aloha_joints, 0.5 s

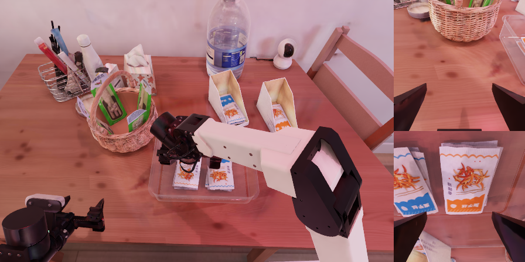R joints 49 119 95 -49 19 54, 340 4 73, 38 -4 -93, 12 99 0, 84. L joints -8 15 11 -27 1 -2, 216 271 91, 81 -14 -57, -13 -99 6, 88. Camera -20 0 696, 59 -2 -80, -3 -100 0
[-0.141, 0.268, 0.185, -0.472, 0.025, -0.037, 1.00, 0.855, 2.084, 1.652, -0.861, 0.326, 0.934, 0.96]

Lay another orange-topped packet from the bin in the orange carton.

[-0.141, 0.268, 0.185, -0.472, 0.025, -0.037, 1.00, 0.875, 2.108, 1.632, -0.821, 0.356, 0.959, 0.96]
